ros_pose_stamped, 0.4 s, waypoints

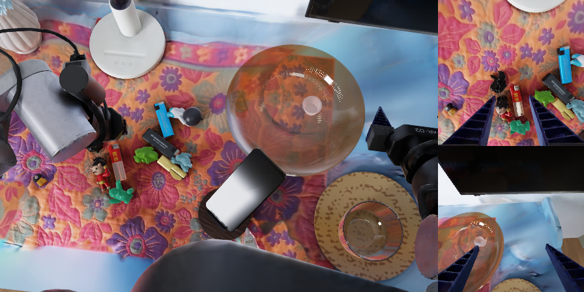R 434 -219 227, 80 12 -59, 14 -99 -2, 103. L 312 291 75, 20 7 -98, 37 -93 1, 53. Camera 141 16 878, 25 7 -97, 26 -97 0
right_pose: {position: {x: 0.4343, y: -0.2189, z: 0.2267}, orientation: {x: -0.891, y: -0.057, z: -0.449, w: 0.039}}
right_gripper: {position: 0.1034}
left_pose: {position: {x: 0.3120, y: 0.2905, z: 0.0753}, orientation: {x: -0.976, y: -0.188, z: -0.108, w: 0.017}}
left_gripper: {position: 0.0534}

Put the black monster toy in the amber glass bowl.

left_pose: {position: {x: 0.3014, y: 0.3148, z: 0.0651}, orientation: {x: -0.973, y: -0.207, z: -0.101, w: 0.018}}
left_gripper: {position: 0.0532}
